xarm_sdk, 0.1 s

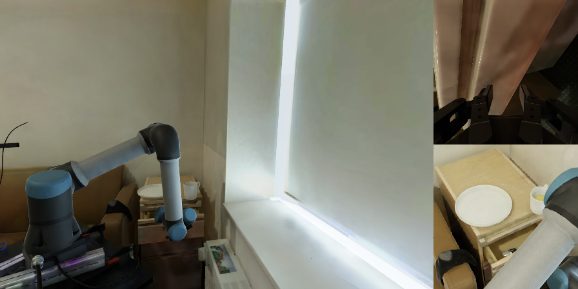R 549 88 -134, 11 76 -64, -10 -63 -77, 38. Camera -208 -836 540, 79 60 -13, 60 -80 2
arm.set_servo_cartesian([549.4, 88.3, -133.8, -129.8, 0.4, -8.5])
arm.set_gripper_position(383)

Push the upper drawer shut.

arm.set_servo_cartesian([559.2, 102.7, -133.8, -129.7, 0.3, -8.4])
arm.set_gripper_position(382)
